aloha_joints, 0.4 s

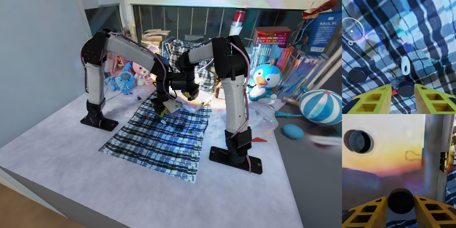R joints 46 116 91 -60 11 66, 304 -75 62, 19 -8 -98, -37 -93 0, 30. L joints -71 108 80 -62 0 48, 116 15 62, 1 0 -100, -88 48 -1, 26. Camera -417 -215 532, 73 26 -63, 33 -94 -1
[-1.231, 1.882, 1.395, -1.087, -0.008, 0.834, 0.28, 0.796, 2.022, 1.585, -1.049, 0.190, 1.160, 0.32]

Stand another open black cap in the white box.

[-1.233, 1.883, 1.386, -1.080, -0.007, 0.827, 0.29, 0.796, 2.027, 1.578, -1.044, 0.188, 1.158, 0.20]
